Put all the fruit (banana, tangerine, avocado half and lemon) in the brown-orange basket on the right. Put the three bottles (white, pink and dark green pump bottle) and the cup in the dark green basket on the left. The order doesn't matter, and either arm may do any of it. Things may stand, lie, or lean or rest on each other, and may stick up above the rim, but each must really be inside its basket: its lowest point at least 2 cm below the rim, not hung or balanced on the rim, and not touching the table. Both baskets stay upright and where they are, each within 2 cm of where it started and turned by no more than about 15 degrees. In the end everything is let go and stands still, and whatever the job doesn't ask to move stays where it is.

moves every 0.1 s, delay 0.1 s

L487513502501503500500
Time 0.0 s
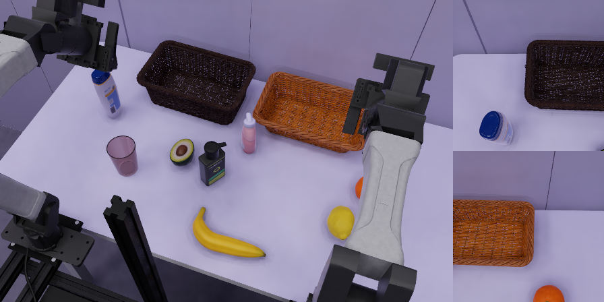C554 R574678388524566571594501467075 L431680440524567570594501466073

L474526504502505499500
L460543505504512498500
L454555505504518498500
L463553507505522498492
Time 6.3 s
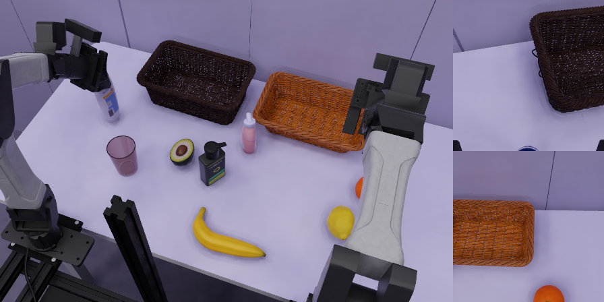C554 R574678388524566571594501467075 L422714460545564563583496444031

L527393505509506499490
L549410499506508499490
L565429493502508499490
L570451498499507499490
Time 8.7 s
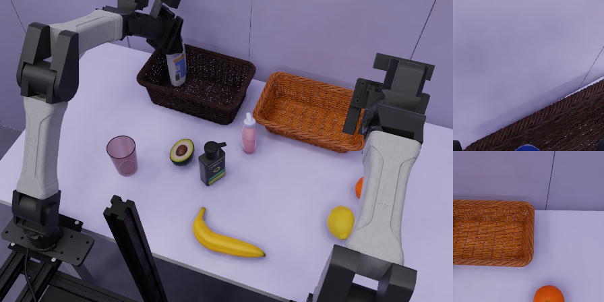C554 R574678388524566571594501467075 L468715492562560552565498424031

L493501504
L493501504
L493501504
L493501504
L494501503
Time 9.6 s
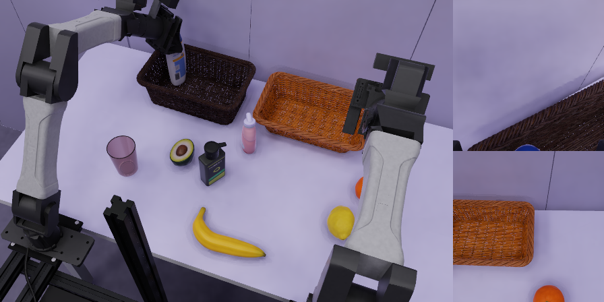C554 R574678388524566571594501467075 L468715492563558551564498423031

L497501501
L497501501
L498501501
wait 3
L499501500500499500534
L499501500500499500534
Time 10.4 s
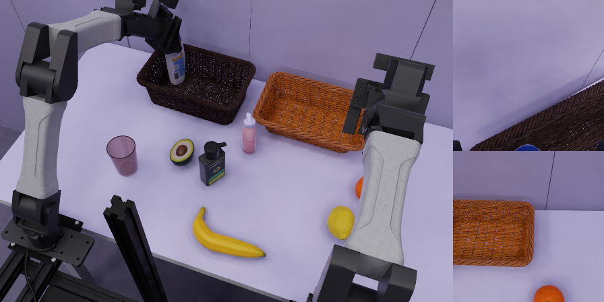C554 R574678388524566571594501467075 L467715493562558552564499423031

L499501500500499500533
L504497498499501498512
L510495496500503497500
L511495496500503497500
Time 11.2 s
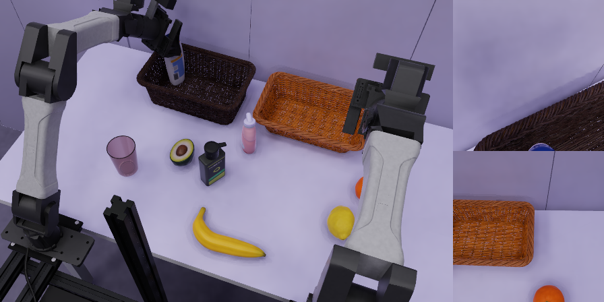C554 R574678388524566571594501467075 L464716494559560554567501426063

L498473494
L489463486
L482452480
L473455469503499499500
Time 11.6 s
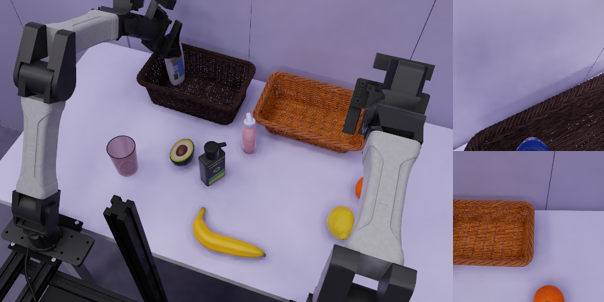C554 R574678388524566571594501467075 L464714491560561551566498425063

L464469461502497499500
L452490450500493501500
L447503447500491501500
L446506443501488502500
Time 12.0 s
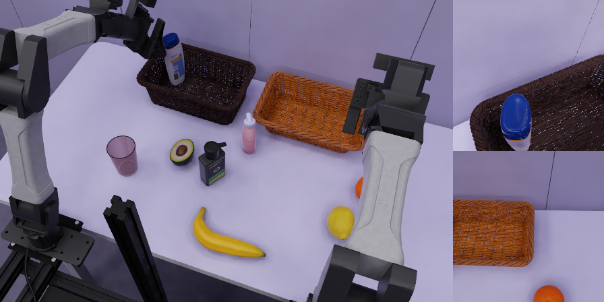C554 R574678388524566571594501467074 L454705476560561553568497426063

L447502445503486501500
L451497445505484501506
L455496444506482501506
L465499441505481502506
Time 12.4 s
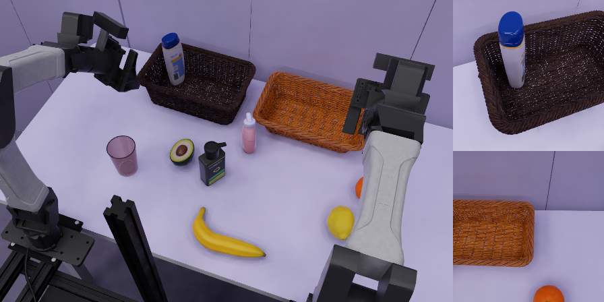C554 R574678388524566571594501467074 L439709452553563557575496434067

L474503439503480502500
L483505438501481502500
L490509435499482501500
L491513432497482501500
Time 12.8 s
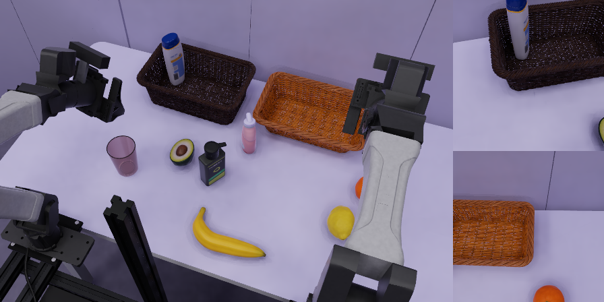C554 R574678388524566571594501467074 L433709431544560567584500445069

L490518430495481502500
L487520438493482503505
L483522446493482504505
L480523462493482505500
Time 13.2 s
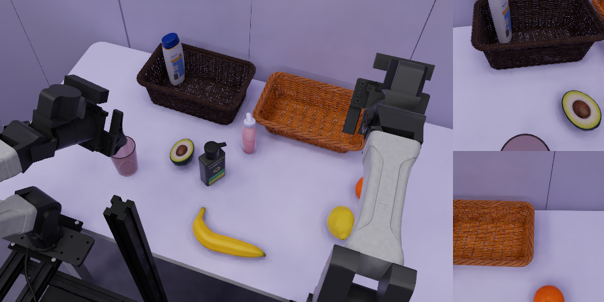C554 R574678388524566571594501467074 L436709409543557570586498450072

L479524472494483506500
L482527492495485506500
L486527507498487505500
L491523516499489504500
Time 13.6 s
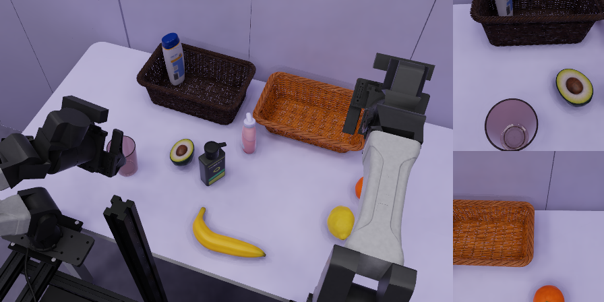C554 R574678388524566571594501467074 L435714400536561570590497456073

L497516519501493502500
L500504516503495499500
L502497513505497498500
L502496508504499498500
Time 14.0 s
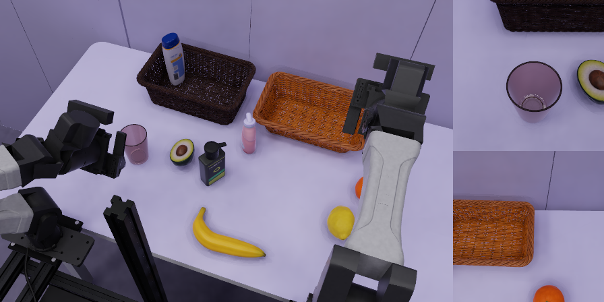C554 R574678388524566571594501467074 L434721403528565571593500463073

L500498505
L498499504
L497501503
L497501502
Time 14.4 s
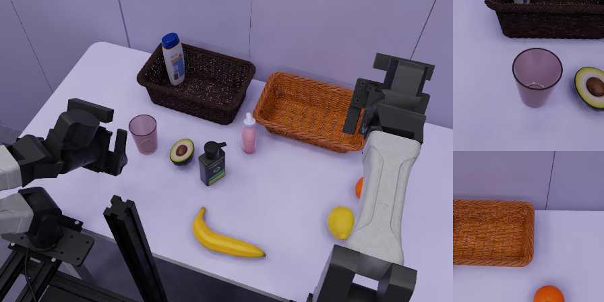C554 R574678388524566571594501467074 L434720404530563572593499463073

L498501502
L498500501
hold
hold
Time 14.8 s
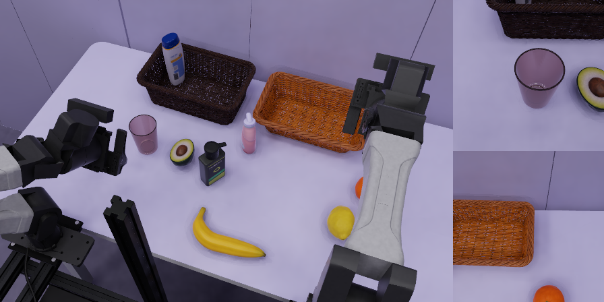C554 R574678388524566571594501467074 L434720404529563572593500463073

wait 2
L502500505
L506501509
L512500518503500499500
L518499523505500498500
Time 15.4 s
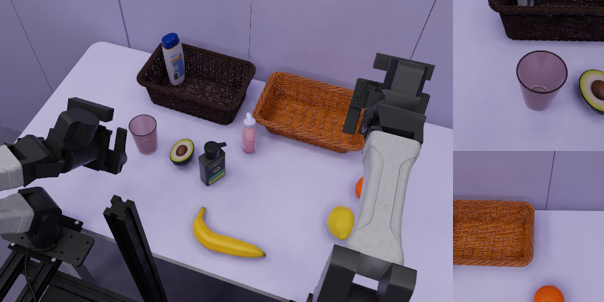C554 R574678388524566571594501467074 L434720406528563573593500464073

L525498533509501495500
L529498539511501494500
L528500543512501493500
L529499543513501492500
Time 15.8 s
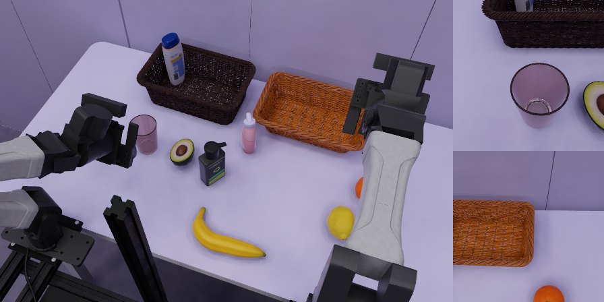C554 R574678388524566571594501467074 L439725414526561574593503465073

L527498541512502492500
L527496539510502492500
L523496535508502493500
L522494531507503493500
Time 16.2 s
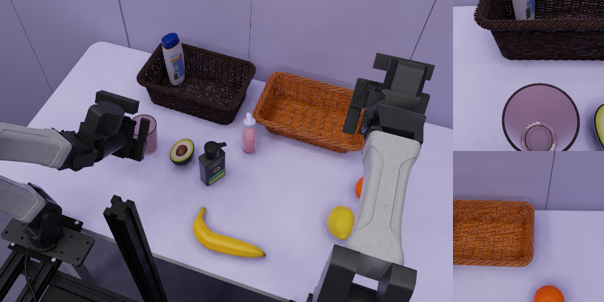C554 R574678388524566571594501467074 L443731423526558577594504466073

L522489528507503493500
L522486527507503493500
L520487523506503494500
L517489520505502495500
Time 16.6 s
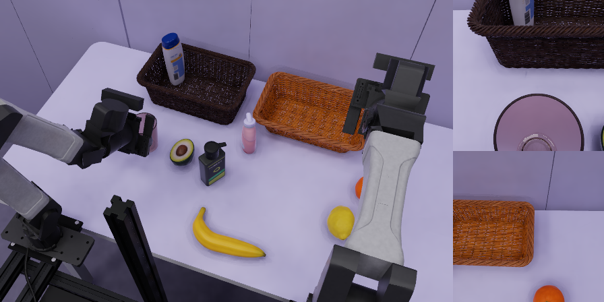C554 R574678388524566571594501467074 L445733429527556578594503465073

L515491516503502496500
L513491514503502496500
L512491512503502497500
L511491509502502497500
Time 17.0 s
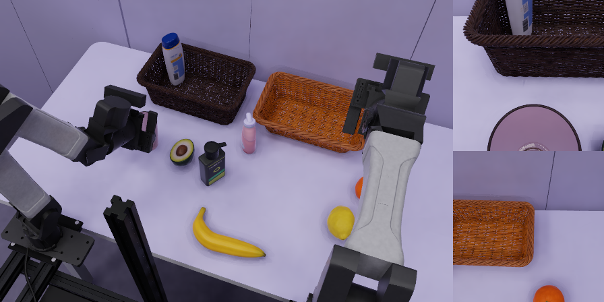C554 R574678388524566571594501467074 L447733431528554579594502465073

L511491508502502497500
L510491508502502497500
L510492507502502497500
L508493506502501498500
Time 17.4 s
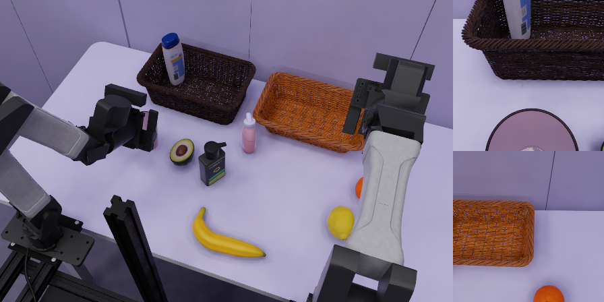C554 R574678388524566571594501467074 L448732432530553579593501464073

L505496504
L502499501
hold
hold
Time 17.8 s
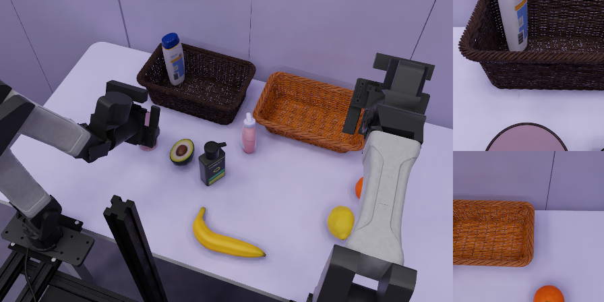C554 R574678388524566571594501467074 L449731434531551580593500464073

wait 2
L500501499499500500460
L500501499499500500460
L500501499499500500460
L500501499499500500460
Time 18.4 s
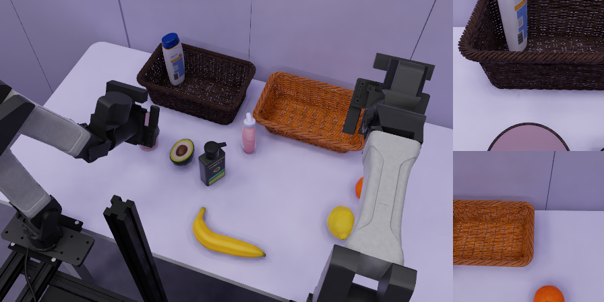C554 R574678388524566571594501467074 L449731434531551580593500464066

L500501499499500500460
L500489499
L500477499
L503456503
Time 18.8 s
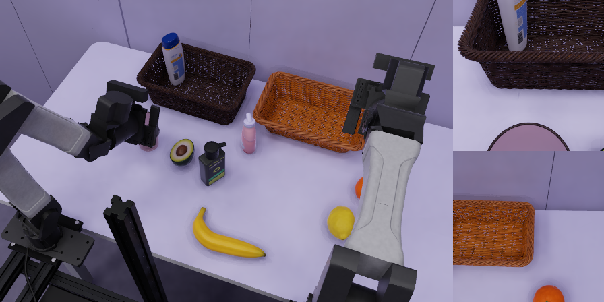C554 R574678388524566571594501467074 L449730434531552580593501464066

L506440508
L516433521
L521436529
L526445535496499503490
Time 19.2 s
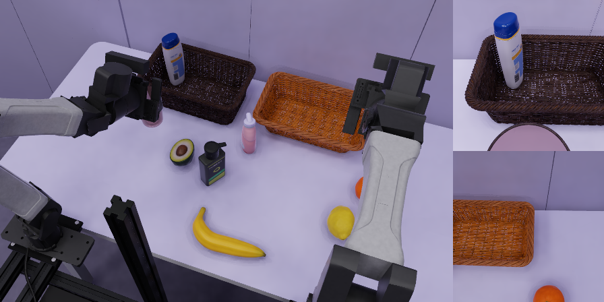C554 R574678388524566571594501467074 L455709441533547582593499464066

L527454538494499505490
L528471541493498505490
L530481544493498505490
L534506550494498505490
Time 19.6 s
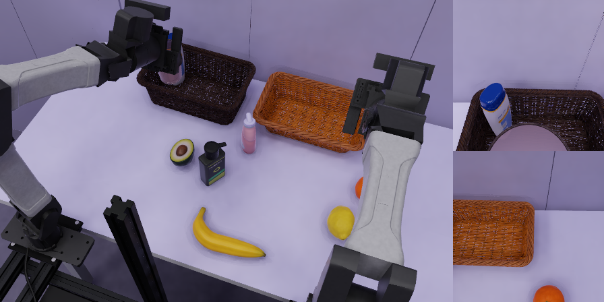C554 R574678388524566571594501467074 L468689457533546582593498464066

L537525556495497504490
L536546556496497503490
L534558554497497503490
L525561542499496501490
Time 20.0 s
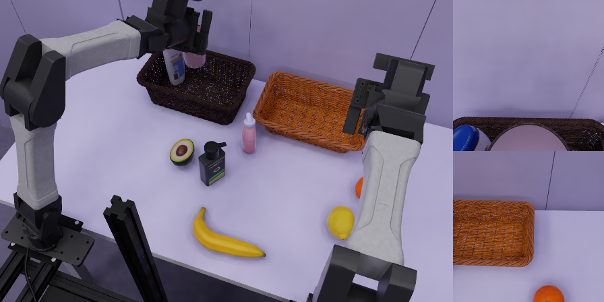C554 R574678388524566571594501467074 L482697475531552580593500464066

L519557534502496499490
L509545521504496497490
L505536516506496495490
L501525511507497495490
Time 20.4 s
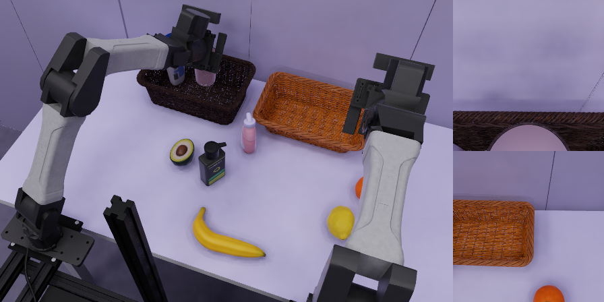C554 R574678388524566571594501467074 L488719482528557577593502464066

L498524507506497496490
L497522505504497497490
L496520504503497498490
L496514503502497499490
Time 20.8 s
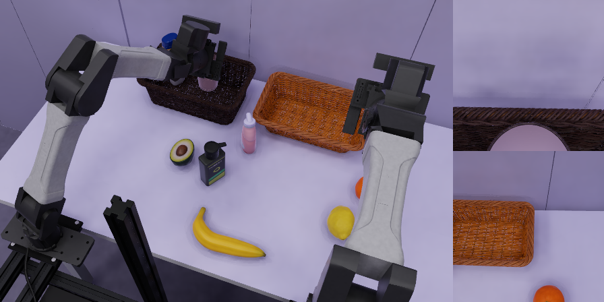C554 R574678388524566571594501467074 L488726483530554579593501464066

L495509503502497499490
L495507502501497499490
L495507502501497499490
L494509501501497500490
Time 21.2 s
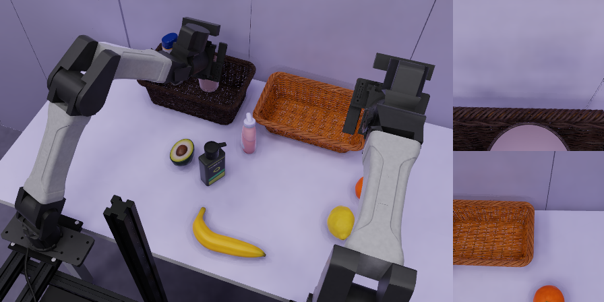C554 R574678388524566571594501467074 L489727483530552580593500464066

L494509501500497500490
L494509500
L496506501
L496503501
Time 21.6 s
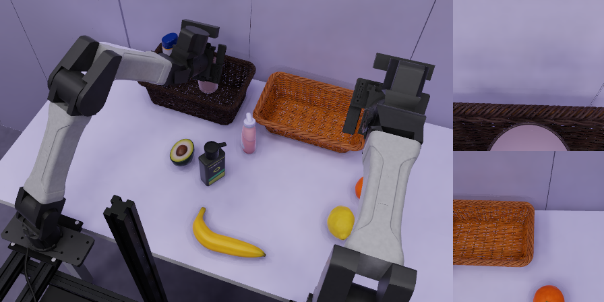C554 R574678388524566571594501467074 L488728483529552580594500466066

L498500501
L498501501
hold
hold
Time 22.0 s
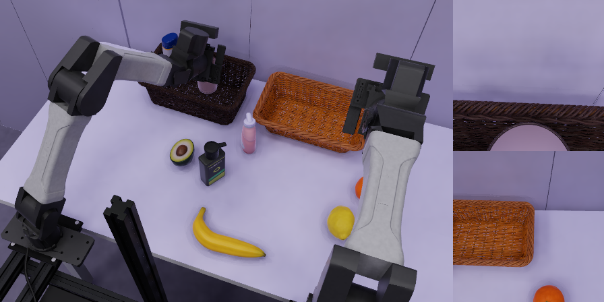C554 R574678388524566571594501467074 L488729483528552581594500467066

hold
hold
hold
hold
L501500499500500500514
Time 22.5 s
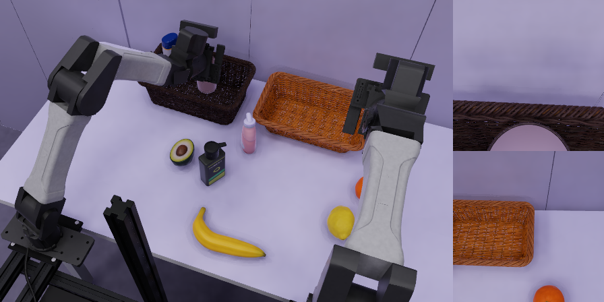C554 R574678388524566571594501467074 L487729484528552581594500467066

L501500499500500500509
L500500499500500500509
hold
hold
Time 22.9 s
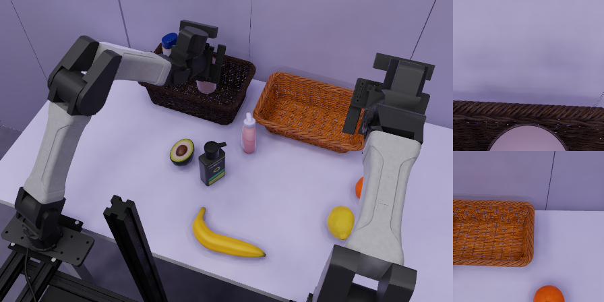C554 R574678388524566571594501467074 L487729484528552581594500467075

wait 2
L500486499
L500471499
L500448498500501500500
L501423499501502500500
L502407491503506498500
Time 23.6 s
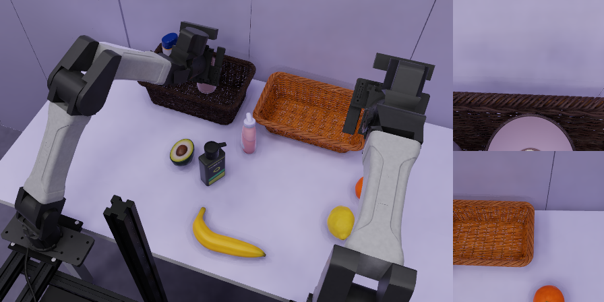C554 R574678388524566571594501467074 L486729482526556579594502467075

L501403481504509496500
L496425455502516498500
L494452434499521501500
L491484413496527504494
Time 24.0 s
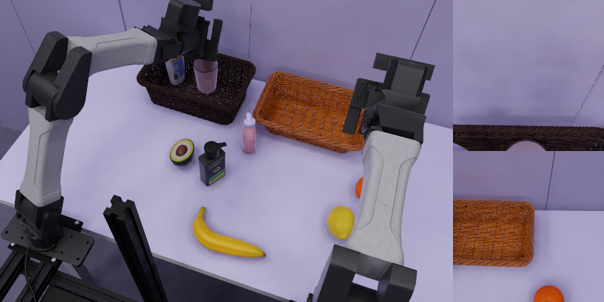C554 R574678388524566571594501467074 L485703478534550580592499462075

L493500404496531505494
L497503401497535504500
L499496404499537502500
L501488407501536499495
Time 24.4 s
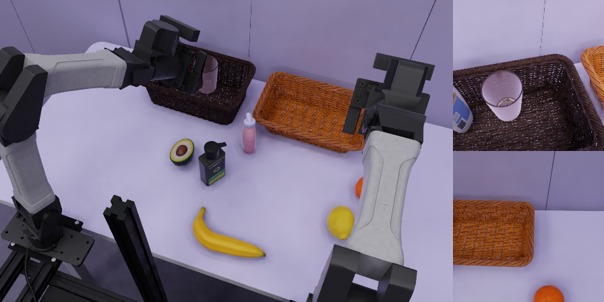C554 R574678388524566571594501467074 L478706449549559565580500440068

L500486407502536499495
L498491408501532500495
L496498409500529501500
L496503423499523502500
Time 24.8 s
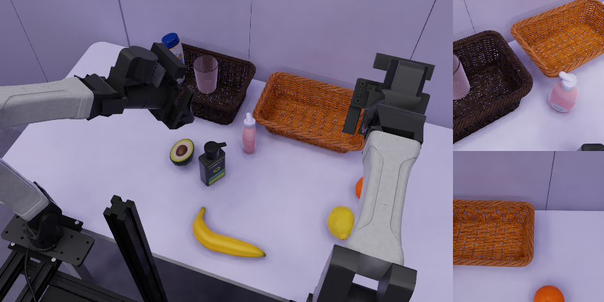C554 R574678388524566571594501467074 L477704421567557547557500418062

L496506435499517502500
L505510462499511502500
L512514481500506502500
L515513497
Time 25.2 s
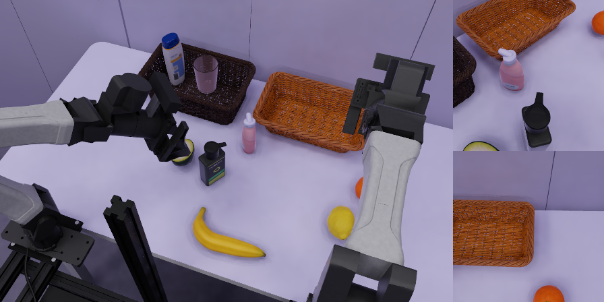C554 R574678388524566571594501467074 L477707403574559533542500409062

L516510504
L512502503
L509495501502501496500
L507491500502501496500
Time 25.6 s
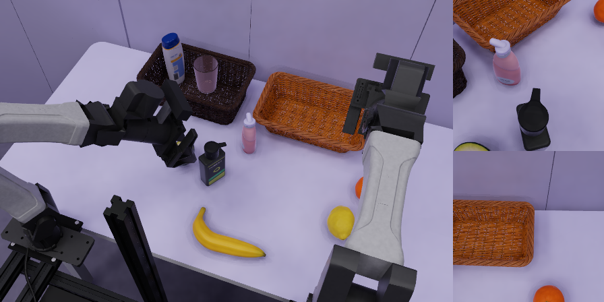C554 R574678388524566571594501467074 L480712403572562533541500409062

L505492499501501497500
L504493498
L503494497
L503494498
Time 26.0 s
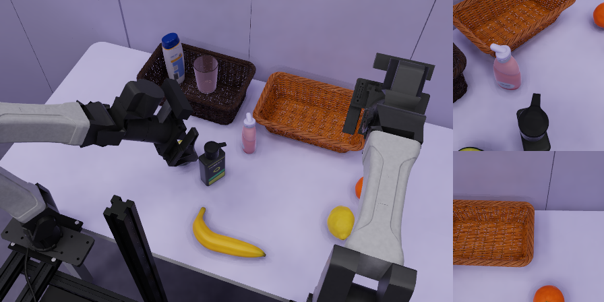C554 R574678388524566571594501467074 L481711404573560533541500409062

L503494498
L502495499
L502495499
L501495500
L501495501
L501496501
